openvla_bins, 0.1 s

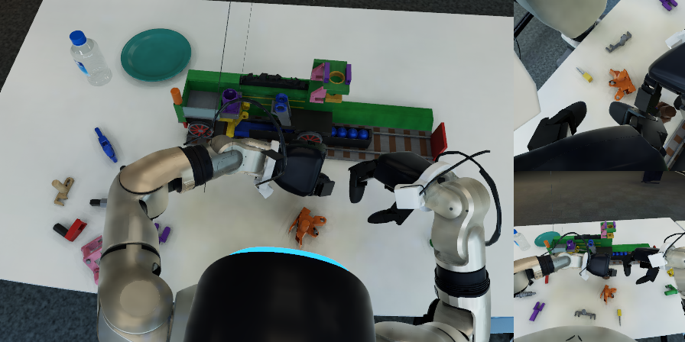R 176 59 602, -42 64 64, -57 -74 37, 29, tips -16 60 133, -16 97 130, -51 38 63. L 102 0 709, 36 -10 93, 81 52 -26, 35, tips 5 58 127, 6 100 134, 43 37 57. Camera 699, 0 -44 -90

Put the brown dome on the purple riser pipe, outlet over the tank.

128 128 128 128 128 128 97 128 128 128 128 128 128 128 128 128 128 128 128 126 127 128 0 127 132 127 127 125 127 128 128 128
